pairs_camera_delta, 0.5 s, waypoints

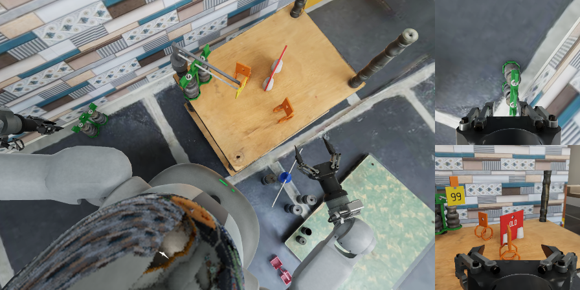R 300 -8 778, -28 -89 37, 96 -28 7, 97. L -669 -79 997, 12 -6 99, -87 -48 8, 37. Camera 1257, 0 -21 -98

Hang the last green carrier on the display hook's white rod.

R: position x=+0 y=+0 z=+0 rotation rx=+0.0 ry=+0.1 rz=+0.0 | L: position x=-35 y=-2 z=+74 rotation rx=-2.5 ry=+0.7 rz=+1.6 grip=+2
